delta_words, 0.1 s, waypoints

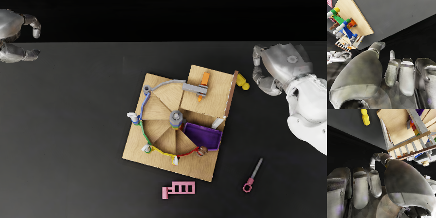R 217 827 275, -23 94 25, -16 22 -96, 0, tips -41 -91 188, -39 -95 188, -26 -77 96, -8 -80 90, 10 -86 79. L -291 779 312, 26 97 2, -10 0 100, 28, tips -47 77 194, -45 113 194, -25 79 99, -6 81 93, 14 87 84. Camera 1030, 0 98 20, 100 0 0

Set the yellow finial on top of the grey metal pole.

R right 26 down 131 tipnear 10 cw 31 tipleft 5i500500500r500500500l500500500 L down 1 tipaway 0 open 3t500500500i500499500m500500500
